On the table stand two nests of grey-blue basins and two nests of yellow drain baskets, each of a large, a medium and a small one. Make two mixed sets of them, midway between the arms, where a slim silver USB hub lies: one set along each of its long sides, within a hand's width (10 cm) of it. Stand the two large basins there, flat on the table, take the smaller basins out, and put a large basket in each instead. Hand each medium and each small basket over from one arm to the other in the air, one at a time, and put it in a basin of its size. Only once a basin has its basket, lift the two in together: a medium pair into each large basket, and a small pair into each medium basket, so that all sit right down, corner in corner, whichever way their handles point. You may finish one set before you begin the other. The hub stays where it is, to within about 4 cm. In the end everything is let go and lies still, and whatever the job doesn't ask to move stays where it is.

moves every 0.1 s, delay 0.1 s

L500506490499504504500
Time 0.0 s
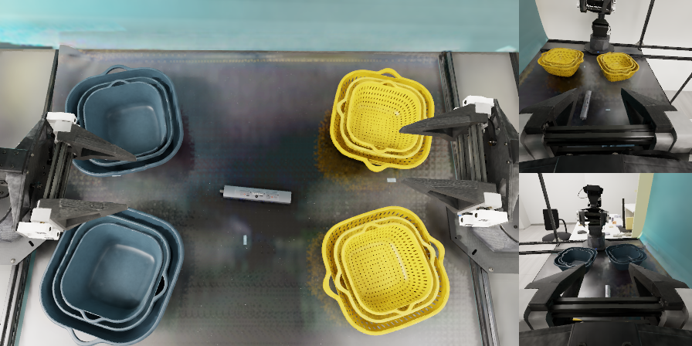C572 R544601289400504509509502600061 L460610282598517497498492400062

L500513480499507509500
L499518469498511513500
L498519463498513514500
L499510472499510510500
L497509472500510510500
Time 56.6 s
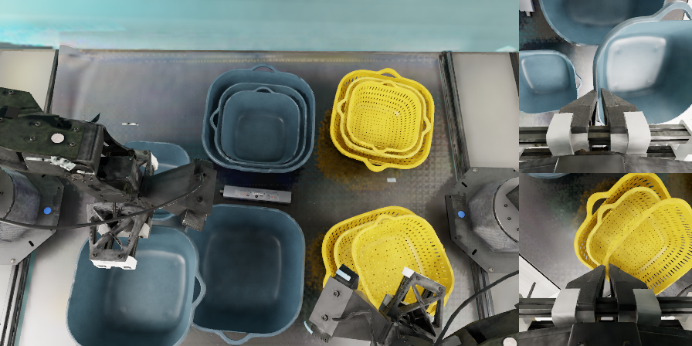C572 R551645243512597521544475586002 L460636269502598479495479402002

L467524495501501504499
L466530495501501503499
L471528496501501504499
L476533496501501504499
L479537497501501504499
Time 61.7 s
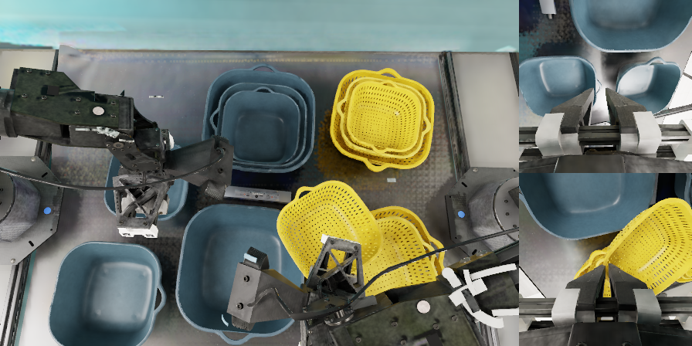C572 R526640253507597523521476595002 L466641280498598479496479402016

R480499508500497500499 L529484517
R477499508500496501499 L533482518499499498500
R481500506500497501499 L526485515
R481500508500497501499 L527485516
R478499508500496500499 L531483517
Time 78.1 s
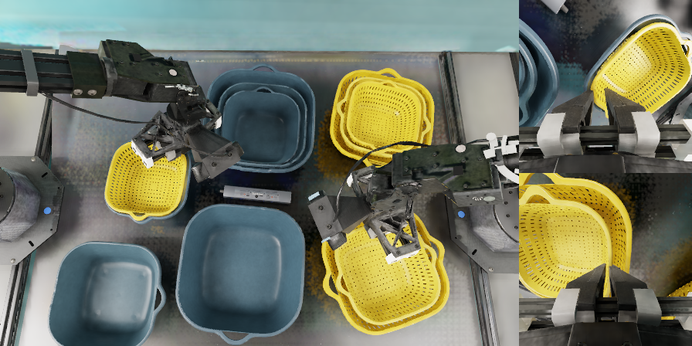C572 R554663274508598479471522593002 L465662308480597484426475437014

R498488504 L504484502
R498478503 L506480504
R495468503 L508479505
R495474503 L507483504
R495476503 L505484504
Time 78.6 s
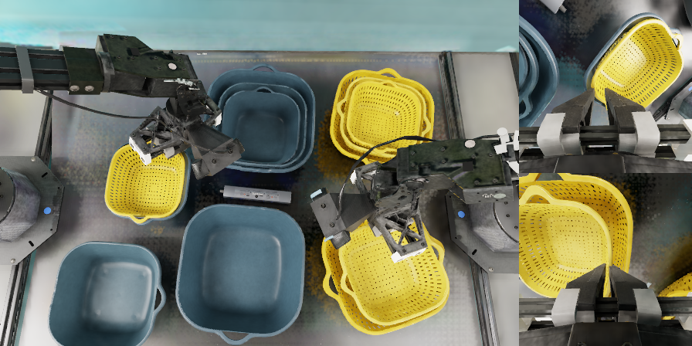C572 R555658275510597480470522593002 L465658308479596484426473438014

R495476503 L505484503501498498500
R495475503500501503499 L505484504501498498500
R495478503 L505485504501499497500
R495481502 L505487504501499497500
R495479503 L505485503501499497500
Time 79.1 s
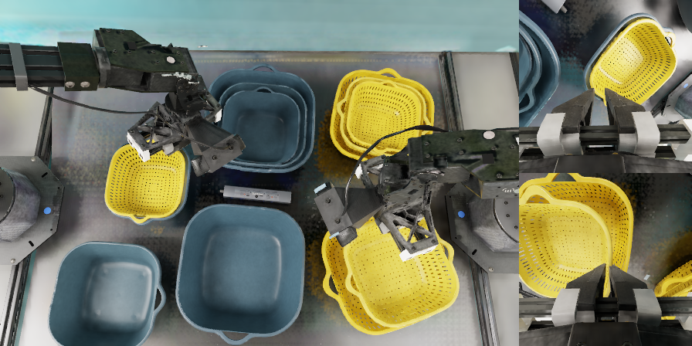C572 R554651275510597480470523593002 L465655308479596483426473438014

R495476502 L505482503501499497500
R495481502 L504485503501499497500
R496487502 L504489504501498498500
R496492503 L505492503
R496492503 L505492503
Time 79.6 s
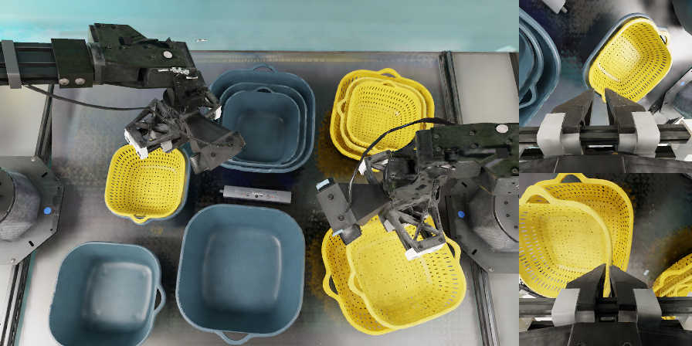C572 R554646275510597480470523593002 L465652308479596483426473438014

R495492502 L504493503
R495492502 L504494504501499497500
R497495502 L503495503
R498497502 L503496503
R499499501 L501497502
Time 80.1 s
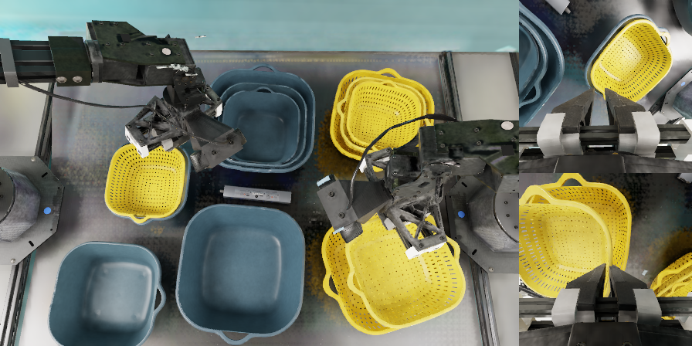C572 R553644275508598480470522593002 L466651308481597484426475437014

L501499501
hold
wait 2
L502496496500499499508
L503491492501498498508
L507486481502496496505
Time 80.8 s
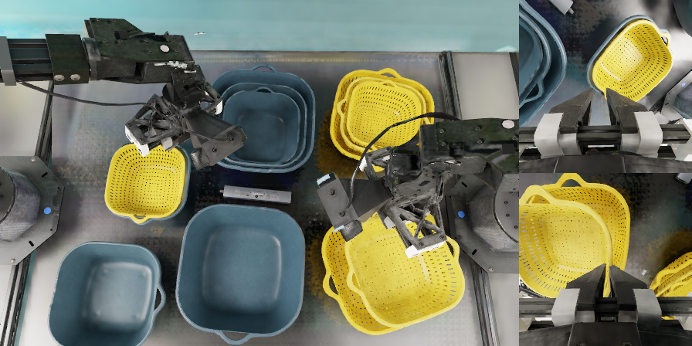C572 R553644275508598480470522593002 L467650308482597484427476436019

L512483469502495494500
L513484466501495494500
L513486465502495494500
L513487464502494494500
L514487463502495493500
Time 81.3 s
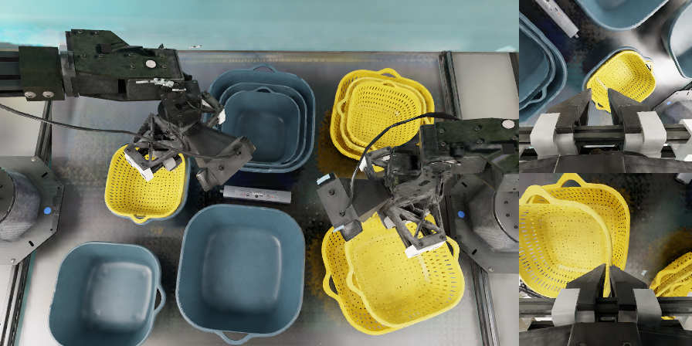C572 R553644275508598480470522593002 L472642297492599486433484428022

R498497500500501500499 L514486462503495493500
R495495501500503500499 L515486462503494493500
R493494500500504500499 L515486463503495493500
R484493501500508499499 L515486463504495493500
R474493502500512499499 L516486463504494493500
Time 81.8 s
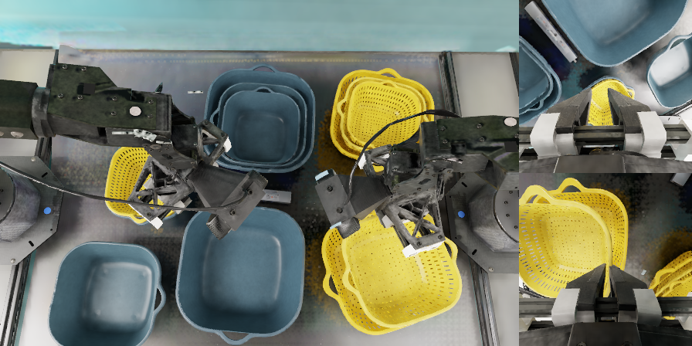C572 R551642275506598480474521594002 L478636282503599490440494420022

R470494502500514499499 L515487464504495493500
R469496502500514499499 L515486464504495493500
R467497502500514498499 L516486464505494493500
R468497502499514499499 L516487464505495493500
R467497503499514499499 L516490463505495494500
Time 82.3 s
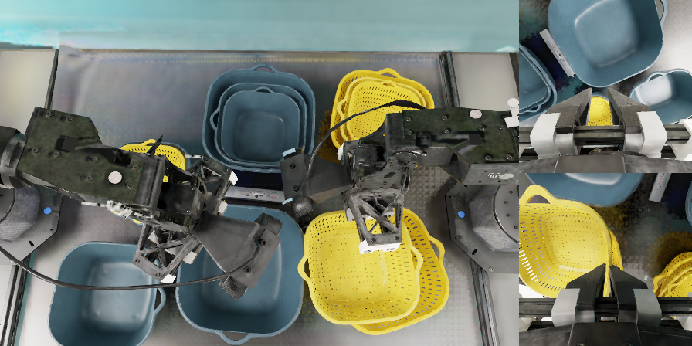C572 R538639276503598480494521598002 L485629266514599497450504413022

R466498503499515499499 L517491462505495494500
R467499503500514499499 L516492464506495495500
R466499503500514499499 L515492465506495495500
R467499503500514499499 L514494468506495496500
R471499503500513500499 L512495472505496496500
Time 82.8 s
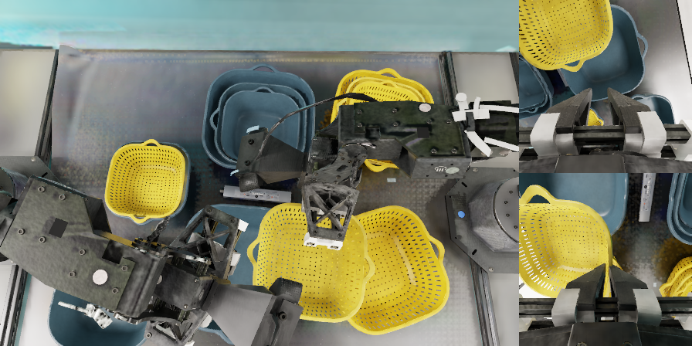C572 R523638277499598479517521596002 L491623251523597505460514409022

R481500502500508500499 L508499481504498498500
R484501502500506500499 L507501486503499498500
R484502502500506500499 L507503489503498498500
R485501502500506500499 L506503489503498499500
R487501502500506500499 L505503489
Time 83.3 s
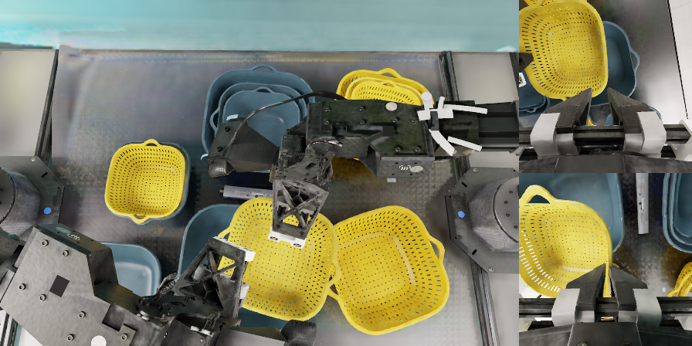C572 R515638278496598479529521593002 L495622244526596510466519408022

R489501502500505500499 L504503490502500499500
R492501502500503500499 L504503493
R494501502500503500499 L503506496
R494503502500503500499 L502509497
R494504502500503500499 L502511498
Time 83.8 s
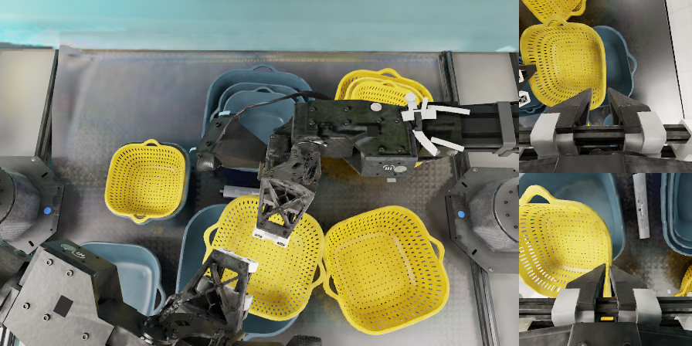C572 R511639278496598479535521591002 L496622242527596511467520408022

R495502502 L500512499
R497501501 L499511500
R498500501 L499510500
R498500501 L499509500
R498500501 L499509500
R498500501 L499509500
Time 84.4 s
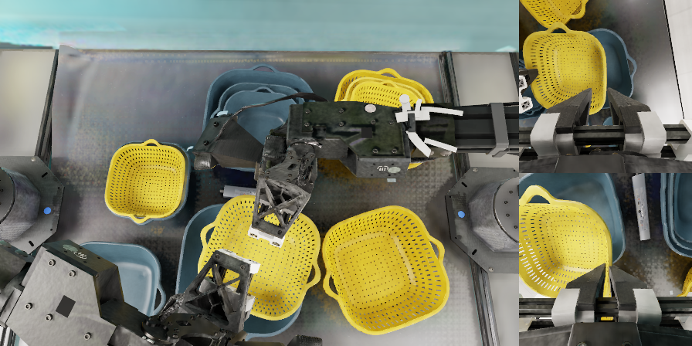C572 R510639278495598479537521591002 L497623242528595510467520408022

L499507499
L499504499
L499502499
hold
hold
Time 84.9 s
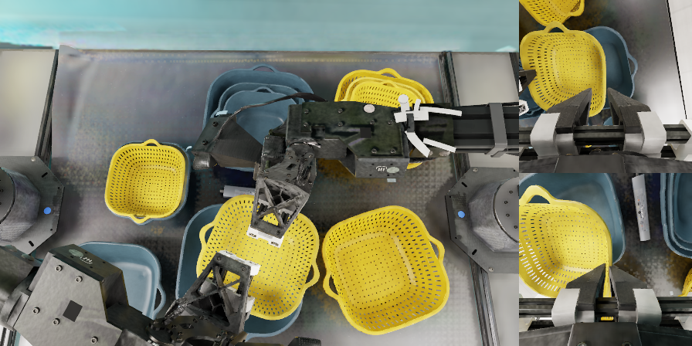C572 R510639278495598479537521591002 L496625242527596512466521408022

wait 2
L500507500501500499500
L499516500501501498500
L500520501
L501517502
L501512503
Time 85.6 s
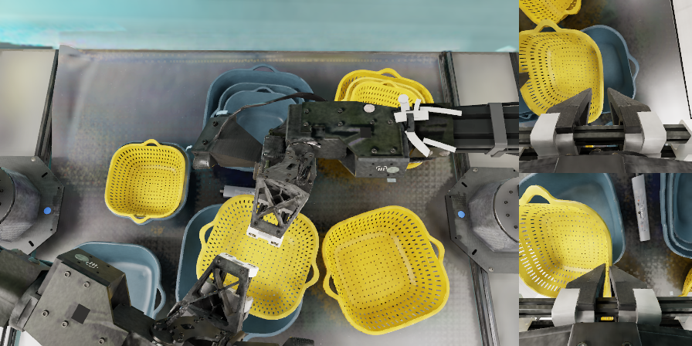C572 R510639278495598479537521591002 L496631242528595513465522409022

L501511504
L501510504
L501509504
L502509505
L502509506
